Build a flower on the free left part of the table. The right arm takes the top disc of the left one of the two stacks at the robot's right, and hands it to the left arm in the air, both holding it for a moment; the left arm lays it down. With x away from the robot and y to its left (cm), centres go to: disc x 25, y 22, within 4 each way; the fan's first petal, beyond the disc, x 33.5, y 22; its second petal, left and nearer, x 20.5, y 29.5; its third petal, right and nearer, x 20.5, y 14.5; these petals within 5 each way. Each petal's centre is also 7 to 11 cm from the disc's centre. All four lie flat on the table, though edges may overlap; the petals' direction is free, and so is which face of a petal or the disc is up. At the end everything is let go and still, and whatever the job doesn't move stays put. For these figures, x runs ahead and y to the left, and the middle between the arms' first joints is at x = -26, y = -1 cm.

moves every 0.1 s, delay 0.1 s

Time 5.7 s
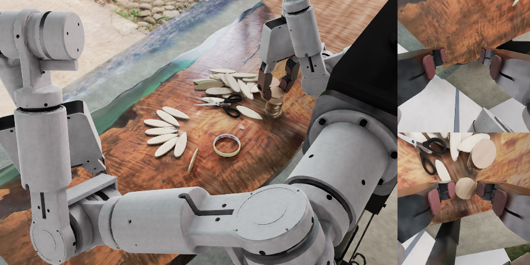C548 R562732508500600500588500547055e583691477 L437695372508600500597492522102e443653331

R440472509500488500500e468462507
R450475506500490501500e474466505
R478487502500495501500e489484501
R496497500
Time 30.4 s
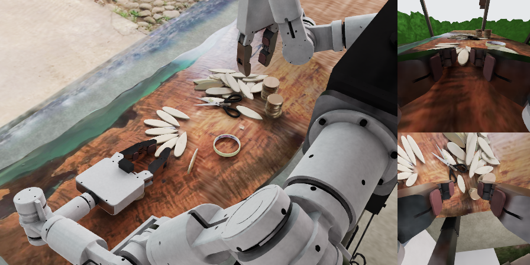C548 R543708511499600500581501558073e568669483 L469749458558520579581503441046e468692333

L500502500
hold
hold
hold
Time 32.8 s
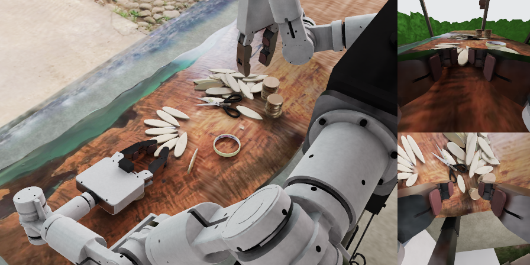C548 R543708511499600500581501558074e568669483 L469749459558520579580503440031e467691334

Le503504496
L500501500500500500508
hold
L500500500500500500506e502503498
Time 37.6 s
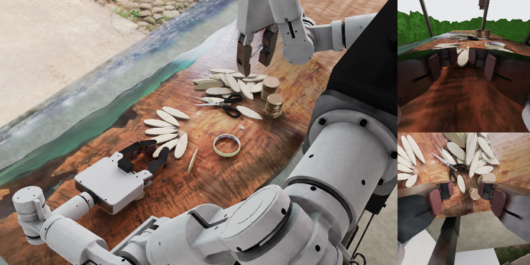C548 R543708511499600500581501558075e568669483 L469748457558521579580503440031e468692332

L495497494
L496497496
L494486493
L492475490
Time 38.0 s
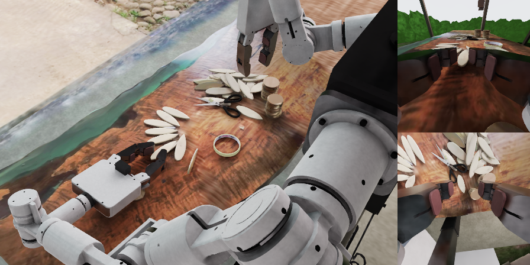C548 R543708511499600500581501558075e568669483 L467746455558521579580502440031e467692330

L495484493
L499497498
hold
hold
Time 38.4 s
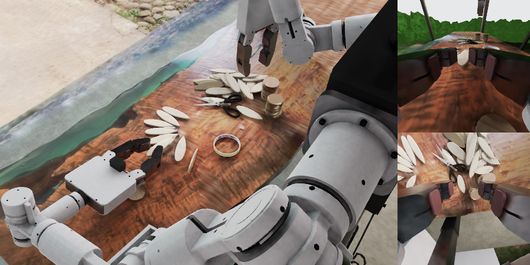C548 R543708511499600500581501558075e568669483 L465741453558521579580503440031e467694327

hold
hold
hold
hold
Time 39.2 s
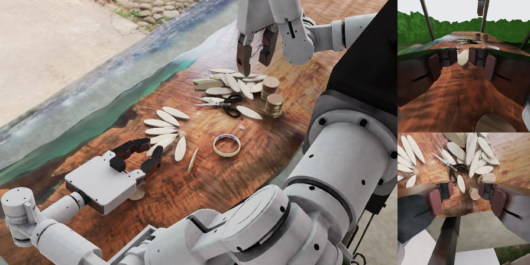C548 R543708511499600500581501558074e568669483 L465741453558521579580503440031e467694327

hold
L496501492e502503494
L487503472500497499500e506508483
L476506446501494498500e512515469
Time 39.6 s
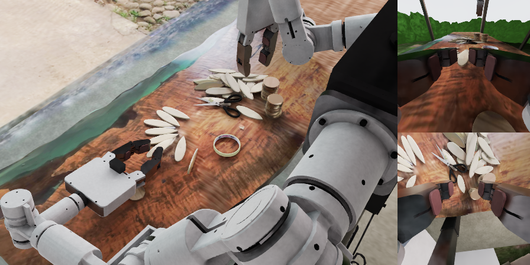C548 R543708511499600500581501558073e568669483 L464741450558520579581503441031e468694325

L470512422501492498500e514516460
L469512409500491499500e516514456
L473512404499492501500e517512456
L480510410499492502500e516508461
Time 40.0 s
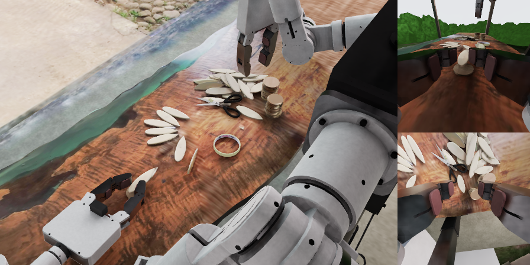C548 R543708511499600500581501558072e568669483 L453744417549518585586501450031e474700310

L486507426498493502500e514506468
L493504455498496501500e507502481
L497501482e501499492
L499501497
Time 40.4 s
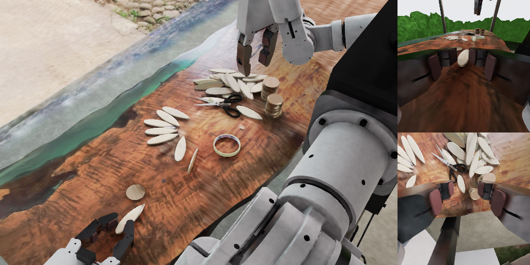C548 R543708511499600500581501558072e568669483 L448747391542521588590502457031e479703298

hold
hold
hold
hold
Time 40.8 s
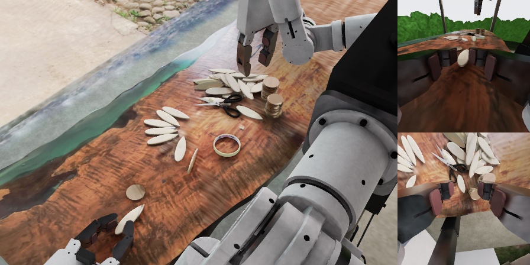C548 R543708511499600500581501558072e568669483 L448747391542521588590502457031e479703298

hold
hold
hold
hold
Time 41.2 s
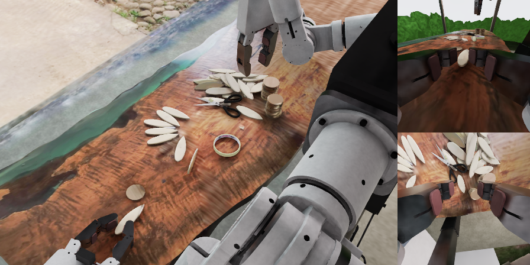C548 R543708511499600500581501558072e568669483 L448747391542521588590502457031e479703298

hold
hold
hold
L500503500
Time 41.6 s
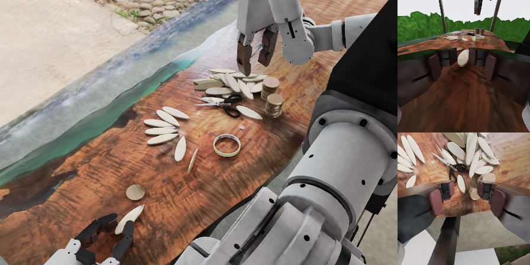C548 R543708511499600500581501558072e568669483 L448747391542521588590502457031e479703298

L500507500
L500504500500500500518
L500501500500500500518
L500497500500500500506
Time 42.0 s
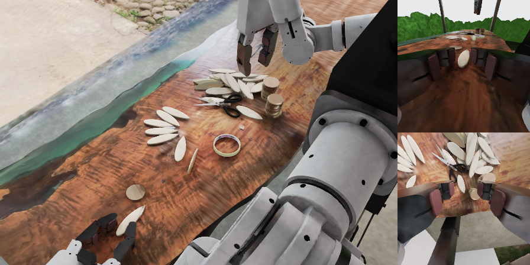C548 R543708511499600500581501558073e568669483 L449748391542521588590503456044e479703298

L500494500500500500507
L499490500500500500523
L500487500500500500528
L500483500500500500507
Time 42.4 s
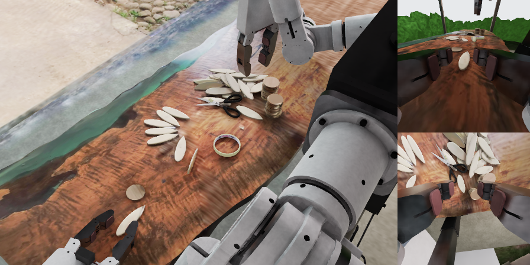C548 R543708511499600500581501558073e568669483 L448745391542521588590503456070e479703298

L500480500
L499488500
L500497500501500500508
hold
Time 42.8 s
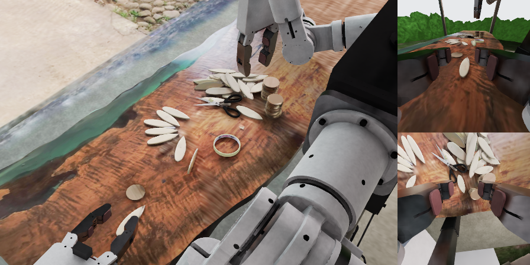C548 R543708511499600500581501558074e568669483 L448740391542521588590503456071e480703298

hold
L500500500500500500506
hold
hold
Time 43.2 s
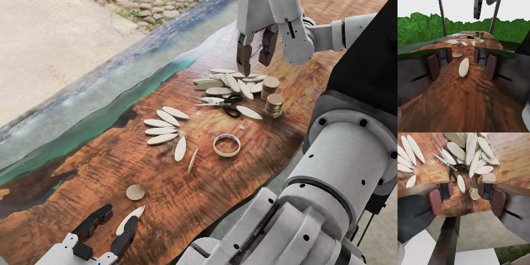C548 R543708511499600500581501558075e568669483 L448740391542521588590502456068e480704298

L500500500500500500508
hold
hold
L500500500500500500507
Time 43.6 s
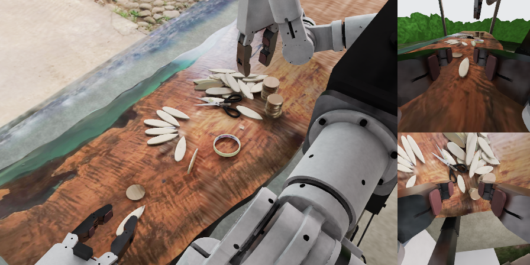C548 R543708511499600500581501558075e568669483 L448740391542521588590502456071e480704298

hold
hold
L500500500500500500507
hold
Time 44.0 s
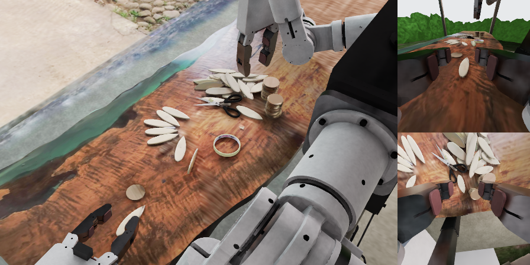C548 R543708511499600500581501558075e568669483 L448740391542521588590502456072e480704298

hold
L500500500500500500508
hold
hold
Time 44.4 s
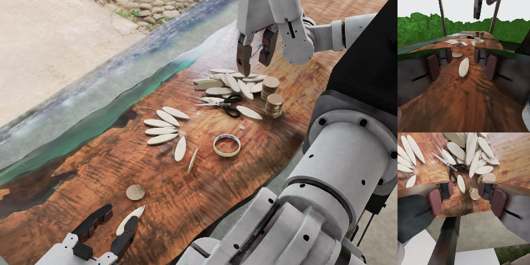C548 R543708511499600500581501558075e568669483 L448740391542521588590502456068e480704298

L500500500500500500508
hold
hold
L500500500500500500507
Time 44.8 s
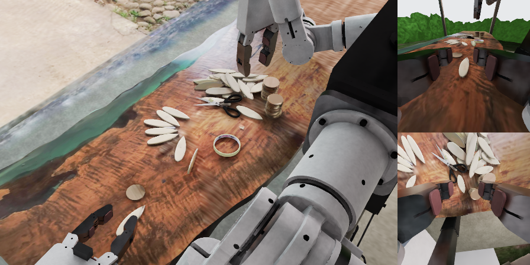C548 R543708511499600500581501558074e568669483 L448740391542521588590502456071e480704298

hold
hold
L500500500500500500506
hold
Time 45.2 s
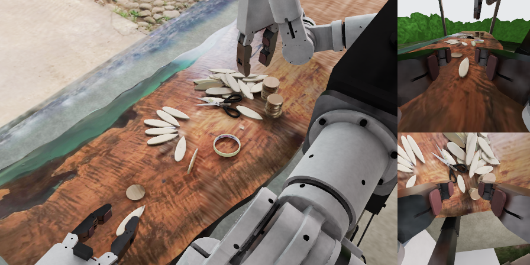C548 R543708511499600500581501558073e568669483 L448740391542521588590502456071e480704298

hold
L500500500500500500507
hold
hold
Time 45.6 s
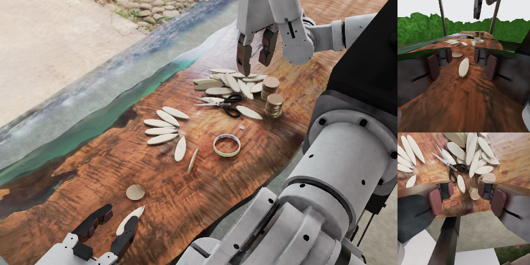C548 R543708511499600500581501558073e568669483 L448740391542521588590502456068e480704298

L500500500500500500507
hold
hold
L500500500500500500506
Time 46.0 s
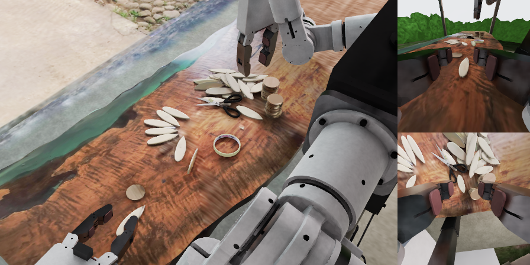C548 R543708511499600500581501558072e568669483 L448740391542521588590502456071e480704298

hold
hold
L500500500500500500507
hold
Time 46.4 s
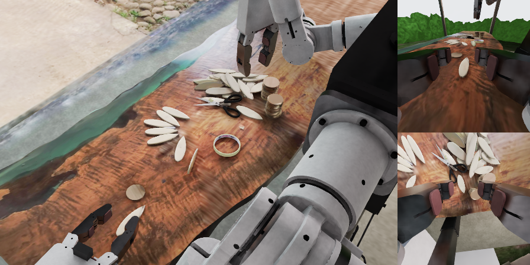C548 R543708511499600500581501558072e568669483 L448740391542521588590502456071e480704298

hold
L500500500500500500506
hold
hold
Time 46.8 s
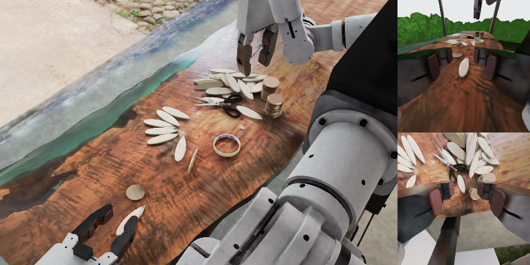C548 R543708511499600500581501558071e568669483 L448740391542521588590502456068e480704298

L500500500500500500507
hold
hold
L500500500500500500507
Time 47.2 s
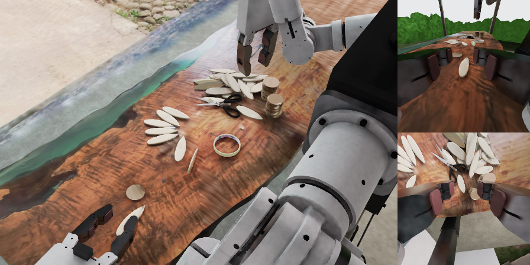C548 R543708511499600500581501558072e568669483 L448740391542521588590502456071e480704298

hold
hold
L500500500500500500506
hold
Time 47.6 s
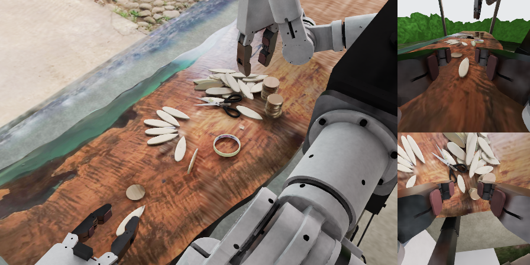C548 R543708511499600500581501558073e568669483 L448740391542521588590502456072e480704298

hold
L500500500500500500506
hold
hold
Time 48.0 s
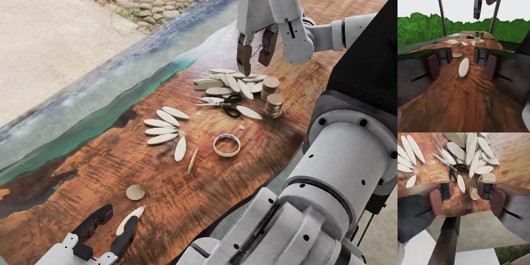C548 R543708511499600500581501558073e568669483 L448740391542521588590502456068e480704298

L500500500500500500507
hold
hold
L500500500500500500507
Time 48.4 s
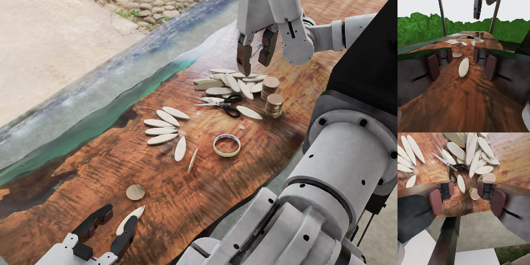C548 R543708511499600500581501558072e568669483 L448740391542521588590502456067e480704298

hold
hold
L500500500500500500508
hold
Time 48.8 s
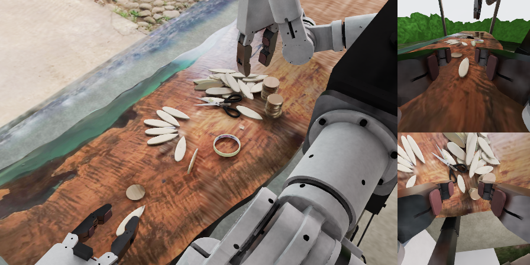C548 R543708511499600500581501558074e568669483 L448740391542521588590502456074e480704298

hold
L500500500500500500507
hold
hold
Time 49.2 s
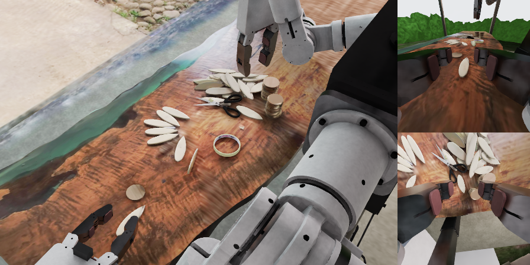C548 R543708511499600500581501558075e568669483 L448740391542521588590502456068e480704298

L500500500500500500507
hold
hold
L500500500500500500507
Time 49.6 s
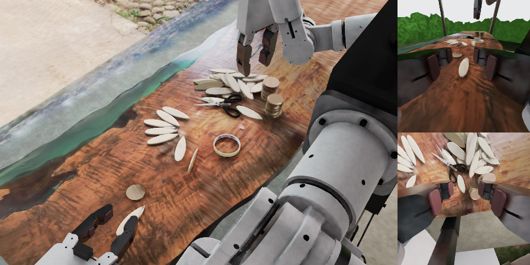C548 R543708511499600500581501558075e568669483 L448740391542521588590502456071e480704298

hold
hold
hold
hold
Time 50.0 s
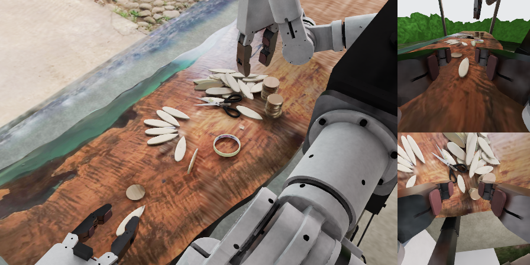C548 R543708511499600500581501558075e568669483 L448740391542521588590502456071e480704298

hold
hold
hold
hold
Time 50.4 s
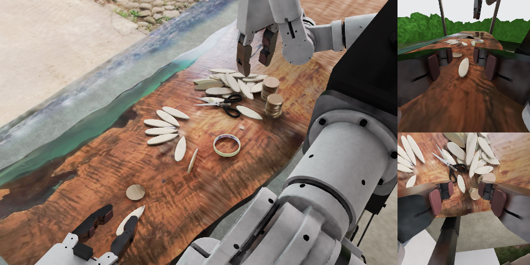C548 R543708511499600500581501558074e568669483 L448740391542521588590502456070e480704298

hold
hold
hold
hold
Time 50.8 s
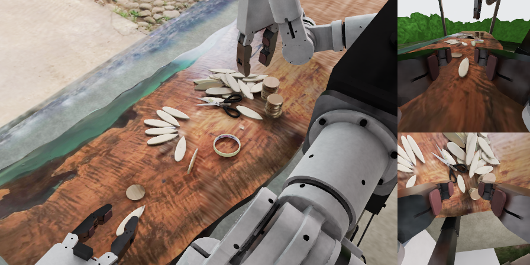C548 R543708511499600500581501558073e568669483 L448740391542521588590502456073e481704299

L506506518499501499500e502503509
L524516562499504498500e506508532
L548520610499508498500e511511557
L566511635500511499500e514508570
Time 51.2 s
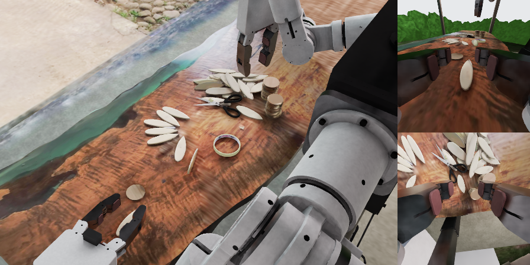C548 R543708511499600500581501558072e568669483 L454745408546521586588500453070e483705306

L569496627502511502505e514502567
L551490586503508503500e511499547
L523493535502503501500e505499520
L505498506500501500505
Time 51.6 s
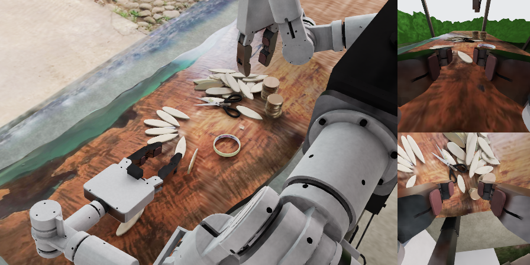C548 R543708511499600500581501558072e568669483 L476744451556520581582503443069e487707329

hold
hold
L500500500500500500505
L500500501
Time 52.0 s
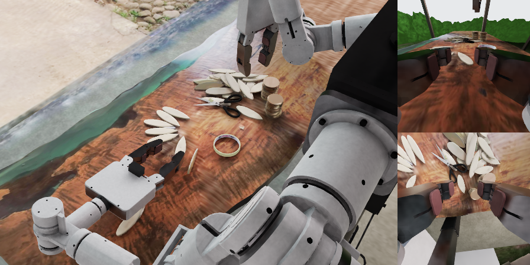C548 R543708511499600500581501558071e568669483 L477744452556521581582503443073e487707330

hold
L500500500500500500505
hold
hold
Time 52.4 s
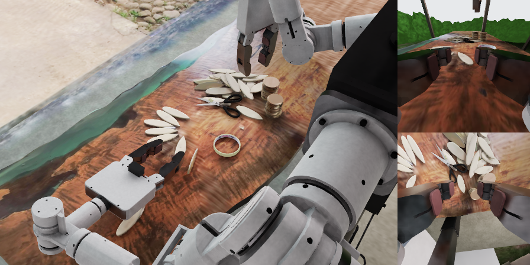C548 R543708511499600500581501558072e568669483 L477744452556521580582503443070e487707330

L500500500500500500506
hold
hold
L500500500500500500507
